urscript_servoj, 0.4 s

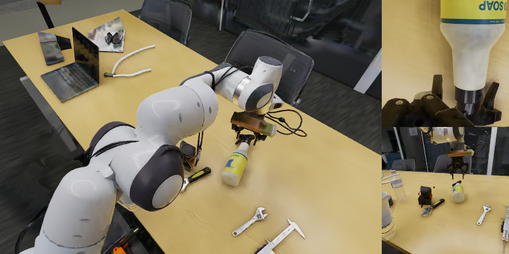R joints 15 39 -13 -71 7 106 -20, 716 74 96, -8 -3 -100, -37 93 0, 62. Camera 182 -212 805, 43 51 -75, 76 -65 0
servoj([0.2641, 0.6874, -0.2256, -1.2341, 0.1151, 1.8426, -0.3434])
rq_move(66)

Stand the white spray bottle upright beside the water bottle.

servoj([0.2698, 0.7040, -0.2209, -1.3094, 0.1123, 1.9305, -0.3519])
